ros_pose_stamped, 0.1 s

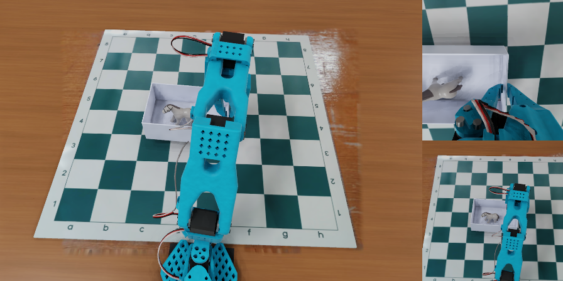R 244 -12 58, 0 2 -100, 0 -100 -2, 2. Camera -82 -14 476, 54 3 -84, 7 -100 2
pose: {position: {x: 0.2436, y: -0.0123, z: 0.0580}, orientation: {x: -1.000, y: 0.001, z: 0.002, w: 0.011}}
gripper: {position: 0.0015}

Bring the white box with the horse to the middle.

pose: {position: {x: 0.2450, y: -0.0249, z: 0.0572}, orientation: {x: -1.000, y: 0.002, z: -0.005, w: 0.012}}
gripper: {position: 0.0000}
